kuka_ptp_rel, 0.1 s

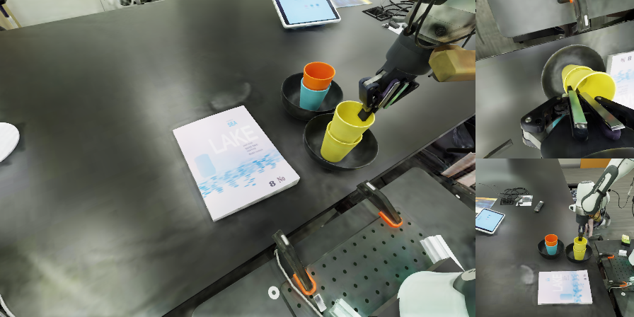R joints -3 -4 -23 -161 14 156 -29, 336 -146 134, 4 13 -99, 19 97 13, 6. Camera 145 276 469, 51 -30 -81, -47 -88 3

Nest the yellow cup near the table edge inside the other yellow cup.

PTP_REL {A1 0.03, A2 0.74, A3 0.28, A4 0.05, A5 1.14, A6 0.49, A7 -0.82}
GRIP(0.2)
